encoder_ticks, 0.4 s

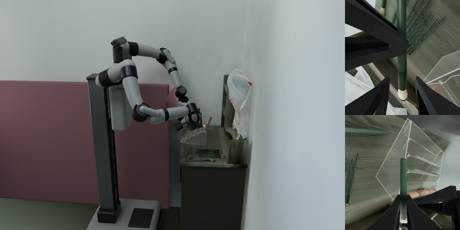R joints -25 31 -31 -97 -100 -69 -3, 436 -20 148, 4 68 -74, -39 69 61, 8. L joints -79 26 -110 -86 -10 11 -3, 473 18 152, 50 -43 -75, -38 67 -64, 32. Camera 463 -1760 865, -8 94 -34, 100 9 0
1761,2398,1698,943,908,1259,2013,8,1151,2344,799,1070,1930,2169,2019,32

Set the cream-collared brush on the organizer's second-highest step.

1761,2400,1698,936,914,1259,2004,0,1167,2332,805,1086,1929,2173,2019,0
